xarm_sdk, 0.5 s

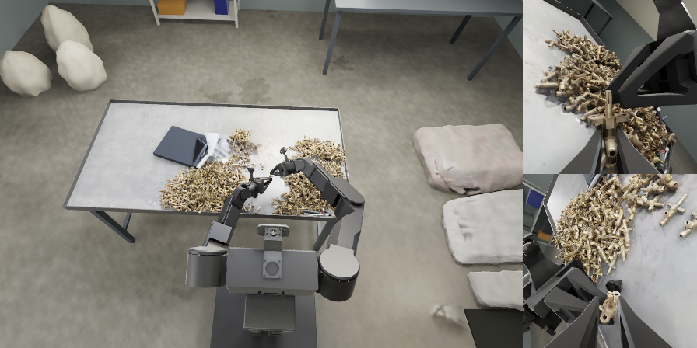R 556 -3 145, 1 83 -55, 57 -46 -68, 17. L 530 13 116, 59 -79 -16, -54 -54 64, 12. Camera -194 29 1373, 52 2 -86, 5 -100 1
right.set_servo_cartesian([556.5, -2.7, 145.0, -129.0, -28.6, 20.6])
right.set_gripper_position(148)
left.set_servo_cartesian([530.2, 13.0, 116.4, 104.0, -48.4, 26.4])
left.set_gripper_position(103)

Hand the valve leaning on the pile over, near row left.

right.set_servo_cartesian([540.9, -36.3, 160.8, -142.5, -24.5, 20.5])
right.set_gripper_position(149)
left.set_servo_cartesian([548.1, 38.6, 114.5, 121.4, -45.7, 18.1])
left.set_gripper_position(0)
